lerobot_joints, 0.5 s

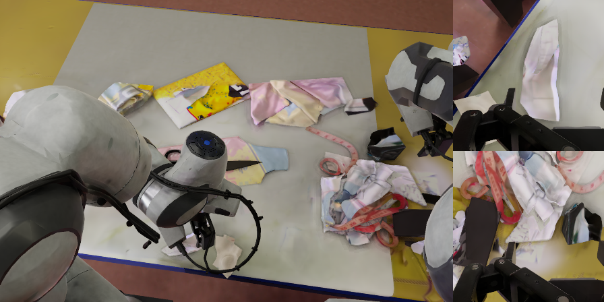R joints -6 -9 -8 -140 -1 131 58, 454 -349 219, 0 0 -100, 95 31 0, 88. L joints -28 -10 1 -173 9 153 15, 235 125 52, -12 13 -98, 78 62 -1, 88. Camera -75 -4 968, 50 7 -86, 14 -99 0
{"right_j1.pos": -5.8, "right_j2.pos": -8.8, "right_j3.pos": -7.9, "right_j4.pos": -139.6, "right_j5.pos": -1.4, "right_j6.pos": 131.2, "right_j7.pos": 58.2, "right_grip.pos": 100, "left_j1.pos": -28.4, "left_j2.pos": -9.9, "left_j3.pos": 0.6, "left_j4.pos": -172.7, "left_j5.pos": 9.0, "left_j6.pos": 153.4, "left_j7.pos": 14.8, "left_grip.pos": 100}

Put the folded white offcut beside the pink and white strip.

{"right_j1.pos": -5.8, "right_j2.pos": -8.8, "right_j3.pos": -7.9, "right_j4.pos": -139.5, "right_j5.pos": -1.4, "right_j6.pos": 131.2, "right_j7.pos": 58.2, "right_grip.pos": 100, "left_j1.pos": -28.4, "left_j2.pos": -4.2, "left_j3.pos": -1.4, "left_j4.pos": -173.7, "left_j5.pos": 11.0, "left_j6.pos": 160.2, "left_j7.pos": 9.4, "left_grip.pos": 100}
